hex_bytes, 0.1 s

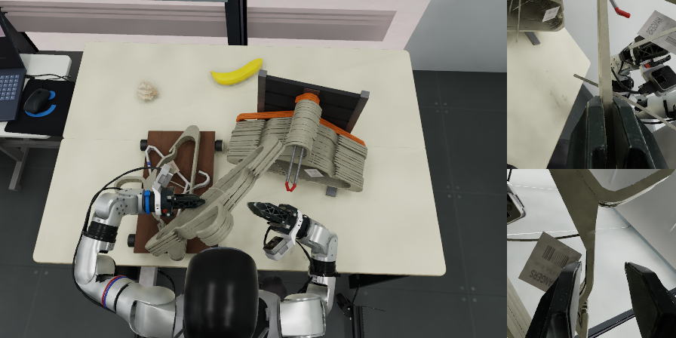R 6 773 229, -82 -51 25, 44 -85 -29, 33. L -122 864 268, 99 13 6, 14 -80 -59, 6. Camera 1102, 0 93 38, 100 0 0

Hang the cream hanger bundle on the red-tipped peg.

8008008008008008009648008047F8800800800FFF
